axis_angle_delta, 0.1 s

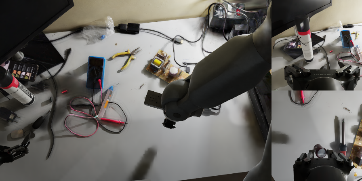R 304 -149 73, 10 -5 -99, 90 -42 11, 37. L 302 351 173, 79 -19 -59, -27 -96 -4, 102. Camera 88 -4 999, 34 -4 -94, -12 -99 0

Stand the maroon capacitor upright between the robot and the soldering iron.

right position: -0.6 1.0 -1.5; rotation: 0.02 0.07 -1.00 0.4; gripper: 0.0
